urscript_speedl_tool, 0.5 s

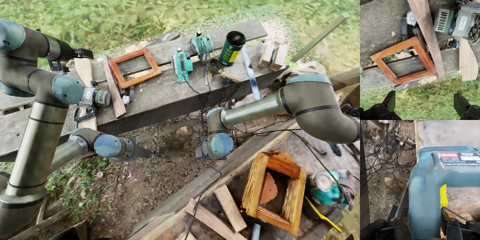R 827 750 202, -46 87 -16, 49 10 -87, 48. L -442 556 459, 0 86 50, -100 1 -1, 87. Camera 989, 0 96 28, 100 0 0

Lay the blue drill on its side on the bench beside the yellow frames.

speedl(in_tool([0.019, 0.001, 0.009, -0.08, -0.01, 0.03]), a=5) # right
rq_move(231) # right
speedl(in_tool([0.000, 0.000, 0.000, 0.00, 0.00, 0.00]), a=5) # left
rq_move(0) # left
